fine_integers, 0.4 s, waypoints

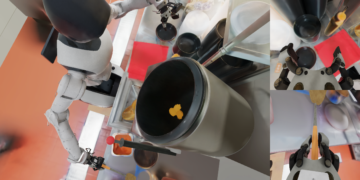R 252 -725 20, 85 -25 -47, -8 -93 35, 21. L 456 430 274, 74 -34 -58, -42 -91 0, 121. Camera 377 -302 1103, -6 20 -98, 96 28 0
25189,-72518,1992,24227,1445,13796,2082,45597,43017,27385,25724,-5681,13183,12060

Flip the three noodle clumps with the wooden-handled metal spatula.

25163,-72574,1870,24206,1453,13811,4612,45597,43017,27385,25724,-5681,13183,12060
